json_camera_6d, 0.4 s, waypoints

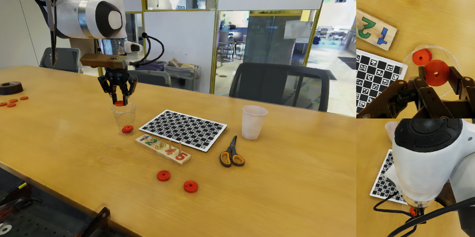R -210 -61 746, -2 89 45, -98 -11 18, 37. Camera 407, 0 -90 -44
{"arm": {"position": [-0.210, -0.061, 0.746], "rotation": [-0.210, 0.435, -0.876, -0.978, -0.110, 0.180], "gripper": 0.037}}

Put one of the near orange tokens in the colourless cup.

{"arm": {"position": [-0.202, -0.020, 0.777], "rotation": [-0.232, 0.423, -0.876, -0.973, -0.104, 0.208], "gripper": 0.000}}
